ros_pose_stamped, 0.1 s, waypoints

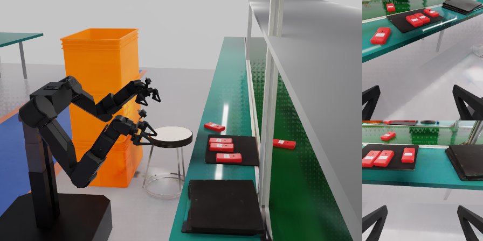R 659 -239 135, 91 -1 -41, -1 -100 1, 100. L 581 306 135, 69 -57 -46, -64 -77 0, 99. Base. Camera 904 -1821 803, -7 94 -34, 100 7 0
right_pose: {position: {x: 0.6595, y: -0.2393, z: 0.1349}, orientation: {x: 0.840, y: -0.001, z: 0.543, w: 0.004}}
right_gripper: {position: 0.0996}
left_pose: {position: {x: 0.5806, y: 0.3056, z: 0.1352}, orientation: {x: 0.804, y: -0.288, z: 0.490, w: 0.176}}
left_gripper: {position: 0.0991}
base: {forward: 0.0000, left: 0.0000, turn_left: 0.000}

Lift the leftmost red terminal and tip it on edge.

right_pose: {position: {x: 0.6595, y: -0.2394, z: 0.1348}, orientation: {x: 0.840, y: -0.002, z: 0.543, w: 0.004}}
right_gripper: {position: 0.0993}
left_pose: {position: {x: 0.5804, y: 0.3049, z: 0.1348}, orientation: {x: 0.803, y: -0.287, z: 0.491, w: 0.177}}
base: {forward: 0.0151, left: -0.0005, turn_left: 0.000}
